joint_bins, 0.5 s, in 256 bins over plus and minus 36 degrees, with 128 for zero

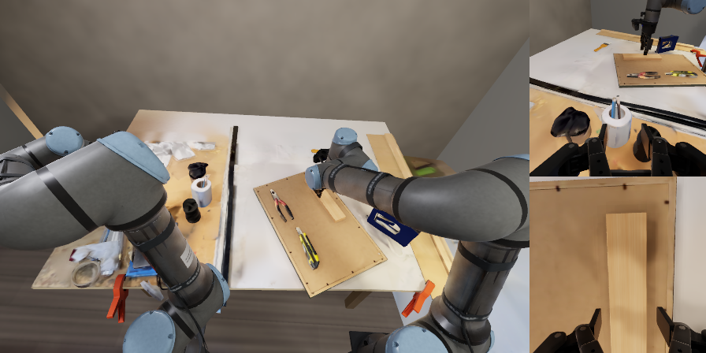R joints -66 -112 -105 -53 90 -3, 579 -197 63, 0 0 -100, 45 -89 0, 69. L joints -38 -106 -96 -110 46 -224, 516 445 229, 25 -80 -54, -94 -34 8, 46. Camera -86 56 899, 66 1 -75, 5 -100 3

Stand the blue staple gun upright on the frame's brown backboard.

122 133 125 126 128 117 202 128 128 128 128 128 128 133
